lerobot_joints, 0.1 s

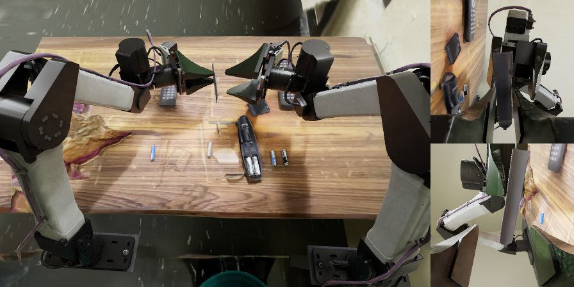R joints 18 121 64 50 -56 85, 404 -9 145, 27 96 -7, -4 -6 -100, 65. L joints -13 122 63 48 55 -87, 433 53 127, 38 -92 -11, 14 -6 99, 20. Camera 8 0 594, 44 5 -90, 6 -100 -2
{"right_j1.pos": 18.0, "right_j2.pos": 121.4, "right_j3.pos": 63.8, "right_j4.pos": 50.0, "right_j5.pos": -55.7, "right_j6.pos": 84.9, "right_grip.pos": 75, "left_j1.pos": -12.6, "left_j2.pos": 122.3, "left_j3.pos": 62.8, "left_j4.pos": 48.4, "left_j5.pos": 54.5, "left_j6.pos": -87.1, "left_grip.pos": 24}

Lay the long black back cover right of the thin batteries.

{"right_j1.pos": 18.9, "right_j2.pos": 123.4, "right_j3.pos": 61.8, "right_j4.pos": 62.2, "right_j5.pos": -56.5, "right_j6.pos": 90.5, "right_grip.pos": 74, "left_j1.pos": -13.0, "left_j2.pos": 124.7, "left_j3.pos": 64.8, "left_j4.pos": 60.4, "left_j5.pos": 57.9, "left_j6.pos": -90.3, "left_grip.pos": 0}
